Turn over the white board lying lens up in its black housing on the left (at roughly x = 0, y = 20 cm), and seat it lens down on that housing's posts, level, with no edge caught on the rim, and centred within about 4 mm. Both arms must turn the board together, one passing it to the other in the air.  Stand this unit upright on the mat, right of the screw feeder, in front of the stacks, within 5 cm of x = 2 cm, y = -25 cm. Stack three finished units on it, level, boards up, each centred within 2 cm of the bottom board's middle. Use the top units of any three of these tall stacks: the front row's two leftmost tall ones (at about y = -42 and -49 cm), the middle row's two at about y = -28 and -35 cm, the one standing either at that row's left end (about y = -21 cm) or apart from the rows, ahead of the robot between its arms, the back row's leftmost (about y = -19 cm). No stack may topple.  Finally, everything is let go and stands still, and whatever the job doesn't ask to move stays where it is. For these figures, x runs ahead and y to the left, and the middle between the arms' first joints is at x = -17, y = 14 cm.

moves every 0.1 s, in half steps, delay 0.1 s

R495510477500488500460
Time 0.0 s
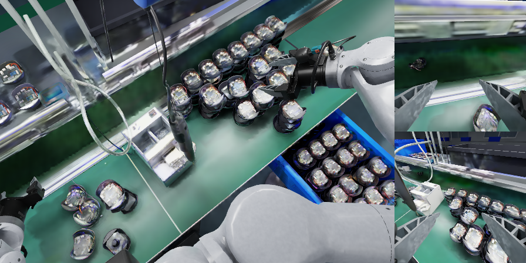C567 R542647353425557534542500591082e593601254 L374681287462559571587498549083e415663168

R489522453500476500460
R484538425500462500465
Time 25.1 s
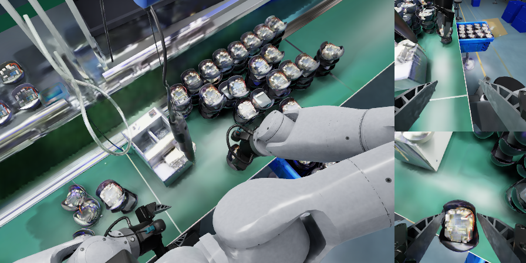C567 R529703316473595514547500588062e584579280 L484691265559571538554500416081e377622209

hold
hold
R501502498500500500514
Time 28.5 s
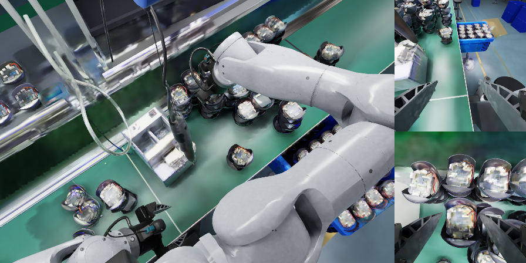C567 R507685362479595522573500568072e577600298 L484691265559571538554500416081e377622209

R498502499500500500478
R498500499500500500487
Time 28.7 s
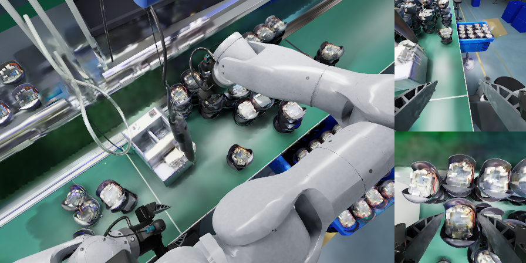C567 R507685362479595523573500568063e577600298 L484691265559571538554500416081e377622209

R498500499500500500488
R500472500500500500489
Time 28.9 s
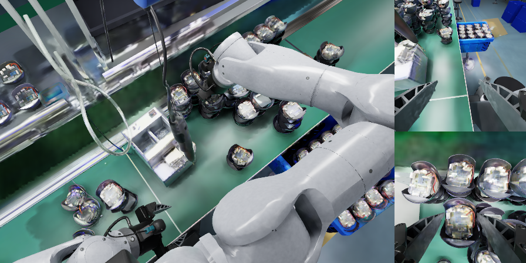C567 R507685362479595523573500568063e578600298 L484691265559571538554500416081e377622209

R500446500500500500489
R507428493504496501490
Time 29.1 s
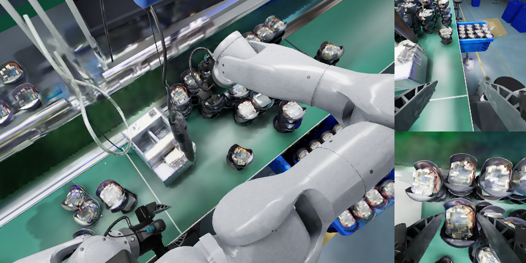C567 R507681361479596521573501568063e578598297 L484691265559571538554500416081e377622209

R516428477504492501490
R537460438503484500490
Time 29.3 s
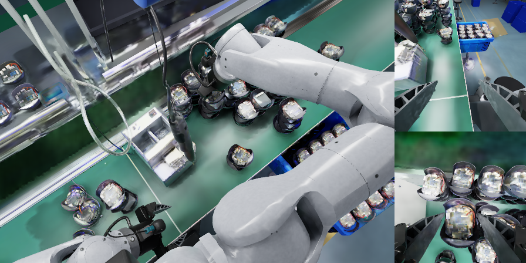C567 R508674358478595521571501571063e580593294 L484691265559571538554500416081e377622209

R555492409504476498490e507372424
R571512389499474494490e497374417
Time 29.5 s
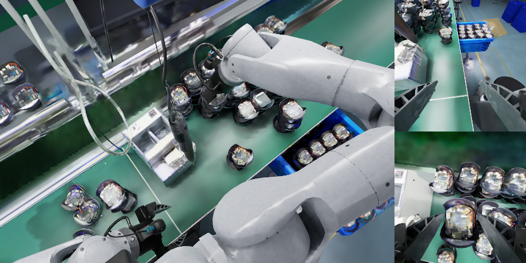C567 R510673349473594521564501577063e581582287 L484691265559571538554500416081e377622209

R580518387499476492490
R569528395499480494490
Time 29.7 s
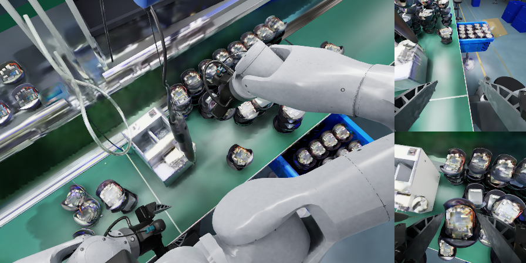C567 R516675341473595518558501582063e580574282 L484691265559571538554500416081e377622209

R562534402500484497490
R552548412498488499490
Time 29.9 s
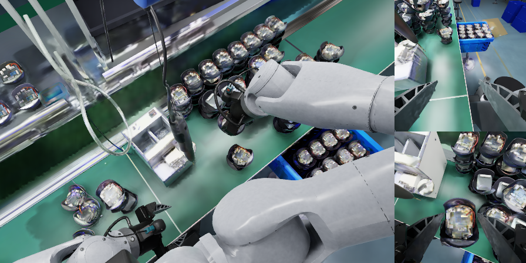C567 R523679328473595516550500587063e579567274 L484691265559571538554500416081e377622209

R547558420498492499490
R532560444
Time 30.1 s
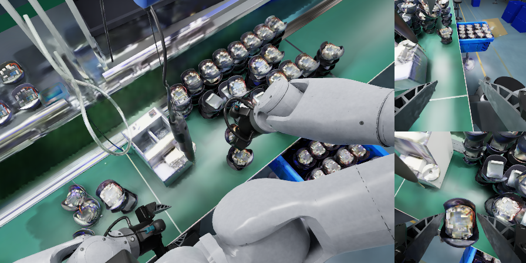C567 R527683322472595515547500588063e579565272 L484691265559571538554500416081e377622209

R520556465
R506546485
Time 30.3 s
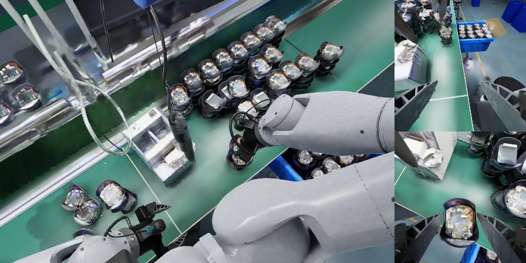C567 R530690317473595515547500588063e579566274 L484691265559571538554500416081e377622209

R501536491
R498518499
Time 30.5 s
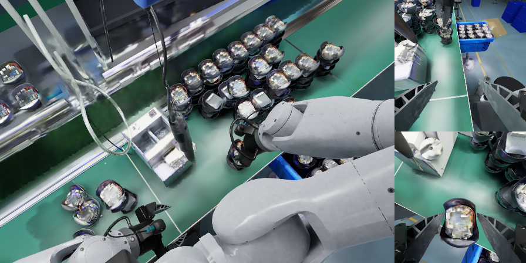C567 R530693316473595515547500588063e579567276 L484691265559571538554500416081e377622209

R500506500
hold
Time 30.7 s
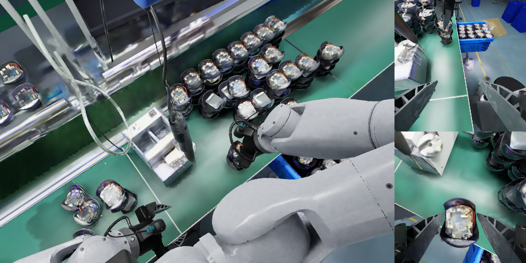C567 R530694315473595514547500588063e580568277 L484691265559571538554500416081e377622209

hold
R500500503501498498514
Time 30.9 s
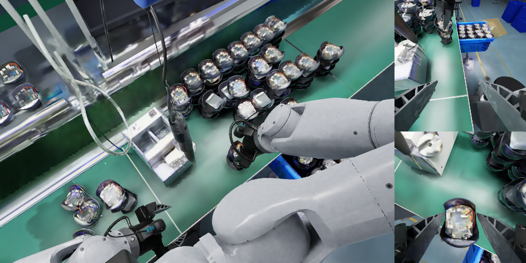C567 R530694316473595514547500588063e580568277 L484691265559571538554500416081e377622209

R500500503501498498511
R500478503502500501507
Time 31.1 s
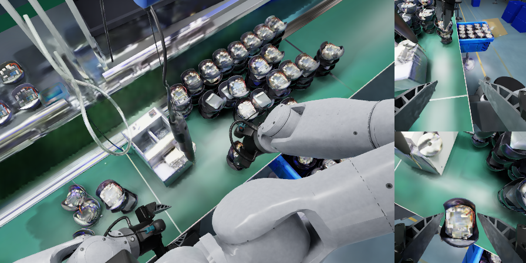C567 R530694316473595514547500589073e580568276 L484691265559571538554500416081e377622209

R500456500
R502424528501510498500
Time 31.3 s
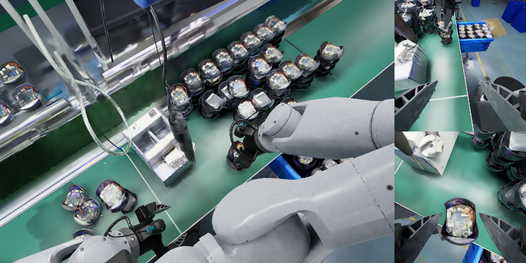C567 R530692315472595514547501588073e579566275 L484691265559571538554500416081e377622209

R502402556501520498500
R502404597506532499500
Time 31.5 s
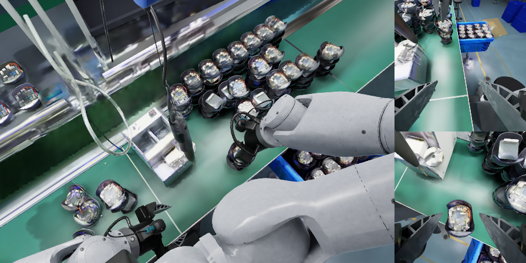C567 R530684318473595514551502586073e578563271 L484691265559571538554500416081e377622209

R506418619506542499500
R503446632506550499500
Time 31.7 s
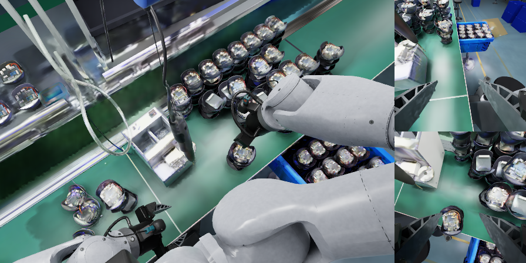C567 R531674331477596519566501575073e578562269 L484691265559571538554500416081e377622209

R500470632504554501500
R494488626502554501500e511560574
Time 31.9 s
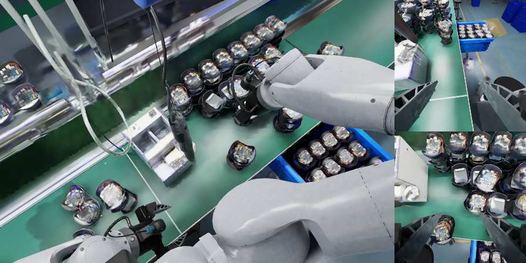C567 R532670344482595525581499559073e579566273 L484691265559571538554500416081e377622209

R496496624500554500500
R491498599500542503500
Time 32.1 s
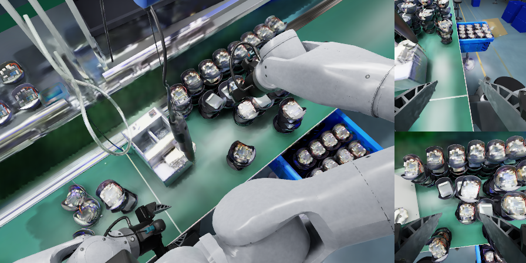C567 R533669357489595529591498541073e580572280 L484691265559571538554500416081e377622209

R491502575500532503500
R495502538499516502500
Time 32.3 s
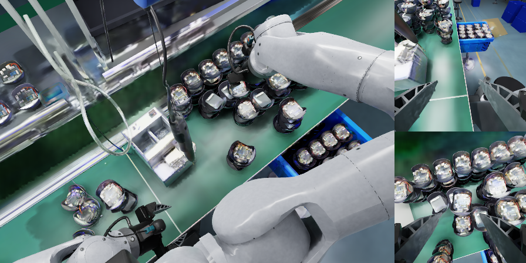C567 R533669364491595530595499532073e580576285 L484691265559571538554500416081e377622209

R495504511
R497502500
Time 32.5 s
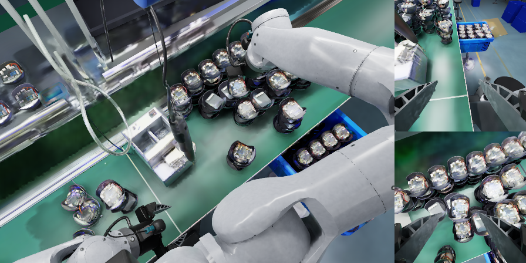C567 R532669367492595530596500528073e579578288 L484691265559571538554500416081e377622209

hold
Re496492502
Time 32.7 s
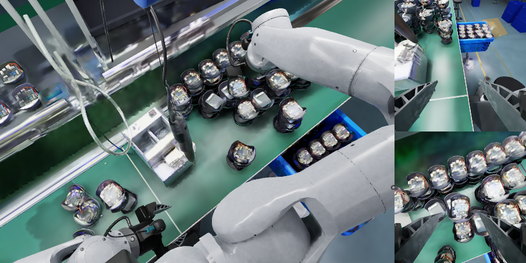C567 R532669367492595530596500528073e579578288 L484691265559571538554500416081e377622209

Re496492502
hold
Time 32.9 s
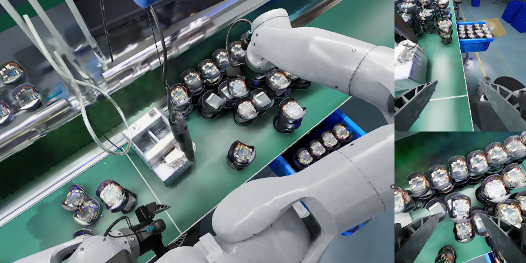C567 R532669367491595530596500528073e579578288 L484691265559571538554500416081e377622209

hold
hold
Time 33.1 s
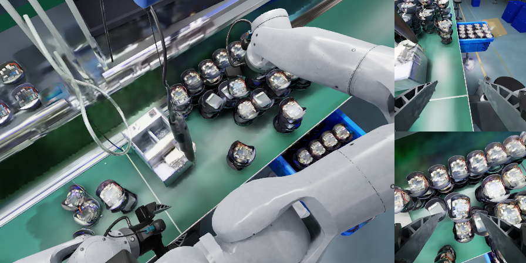C567 R532669367491595530596500528073e579578288 L484691265559571538554500416081e377622209

R498522503500504500500
R494546508500506500500
R492558504497506500500
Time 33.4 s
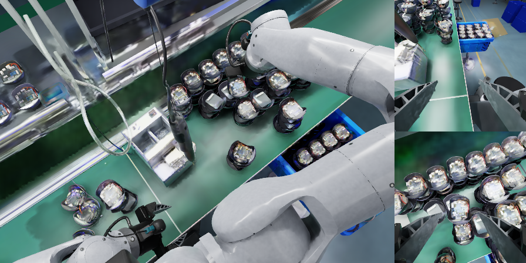C567 R532671368492595531596499526073e579579289 L484691265559571538554500416081e377622209

R493558503
R496548499
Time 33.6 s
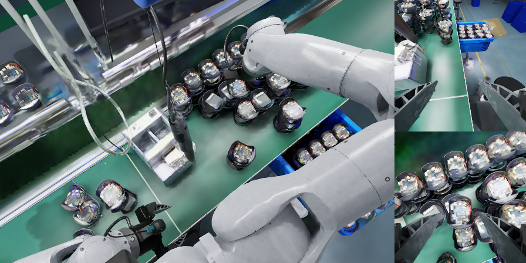C567 R531678369493595531597500524073e579583292 L484691265559571538554500416081e377622209

R498542496497502500500
R500536497
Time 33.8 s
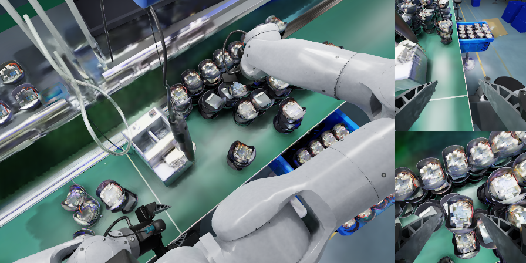C567 R531682369493595530597500524073e578585293 L484691265559571538554500416081e377622209

R501534498
R501522496
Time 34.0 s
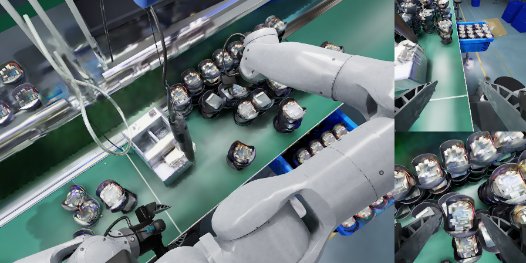C567 R531684369493595530597500524073e578587294 L484691265559571538554500416081e377622209

R498510496
R500504497
